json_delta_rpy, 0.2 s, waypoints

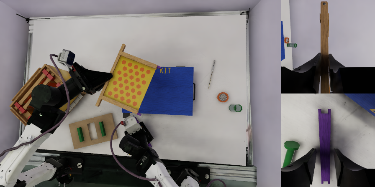R 184 -83 21, 43 26 -86, 52 -85 0, 35. L 410 -12 341, 61 -79 -7, 6 -4 100, 14. Camera 327 -194 896, 5 13 -99, 4 -99 -13

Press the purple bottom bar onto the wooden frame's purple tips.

{"right": {"position": {"x": -1.9, "y": -2.1, "z": -2.4}, "rotation": {"roll": -0.1, "pitch": 0.5, "yaw": 0.0}}, "left": {"position": {"x": 1.4, "y": 2.0, "z": 0.4}, "rotation": {"roll": -0.1, "pitch": 0.0, "yaw": 0.0}, "grip": 0.00}}
